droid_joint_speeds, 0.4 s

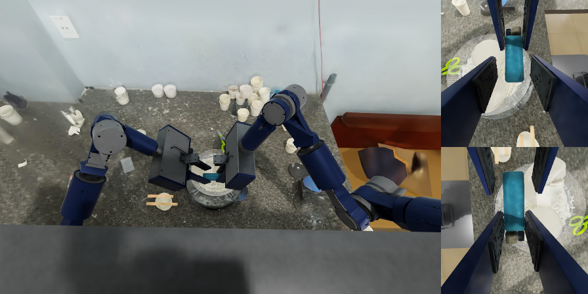R joints -60 98 54 -94 28 108 -41, 395 -7 193, 0 32 -95, 100 0 0, 22. L joints -96 -102 127 -118 -26 102 41, 396 42 199, 1 -65 -76, -100 -1 0, 37. Torso joints 566. Base. Head 0 57. Camera 120 2 780, 54 -1 -84, 1 -100 2

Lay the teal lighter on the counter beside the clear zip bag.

[0.00, 0.00, 0.00, 0.00, 0.00, 0.00, 0.00, 1.00, 0.02, 0.01, 0.00, 0.03, 0.01, -0.04, 0.03, 0.56, 0.000, 0.000, 0.000, 0.000, 0.00, 0.00]
